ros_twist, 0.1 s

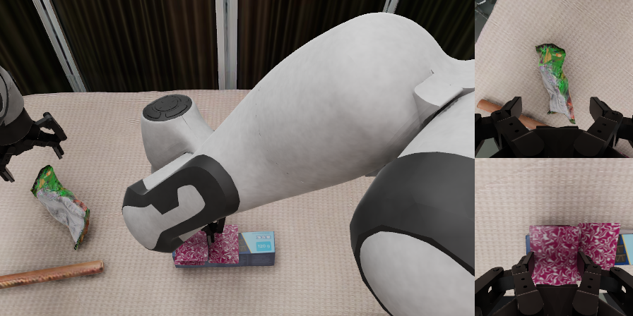R 341 88 78, -14 -4 -99, 3 -100 3, 53. L 439 385 176, 0 0 -100, 58 -81 0, 85. Camera 7 0 821, 58 0 -82, 1 -100 0

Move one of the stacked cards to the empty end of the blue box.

right_twist: {linear: {x: -0.008, y: -0.282, z: 0.026}, angular: {x: 0.02, y: -0.02, z: -0.01}}
right_gripper: {position: 0.044}
left_twist: {linear: {x: 0.000, y: 0.000, z: 0.000}, angular: {x: 0.00, y: 0.00, z: 0.00}}
left_gripper: {position: 0.085}
